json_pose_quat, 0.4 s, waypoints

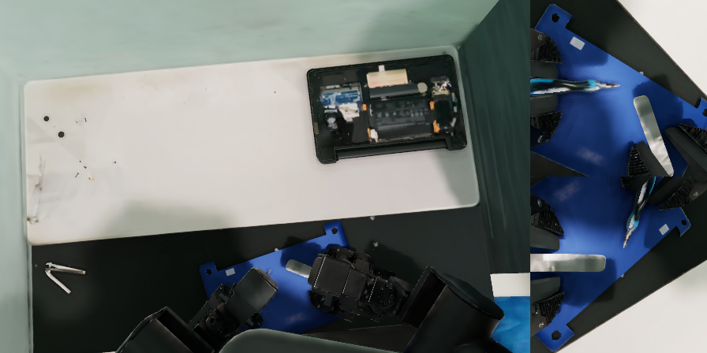R 185 -61 20, 20 42 -88, 91 -42 0, 31. L 149 80 24, 21 -23 -95, -73 -68 0, 18. Camera 186 35 1186, 15 -1 -99, -8 -100 0
{"right": {"position": [0.185, -0.061, 0.020], "rotation": [0.129, -0.817, -0.524, -0.204], "gripper": 0.031}, "left": {"position": [0.149, 0.080, 0.024], "rotation": [0.063, 0.906, -0.394, 0.141], "gripper": 0.018}}

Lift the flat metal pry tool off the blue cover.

{"right": {"position": [0.183, -0.062, 0.020], "rotation": [0.128, -0.818, -0.524, -0.199], "gripper": 0.019}, "left": {"rotation": [0.064, 0.905, -0.393, 0.146], "gripper": 0.005}}
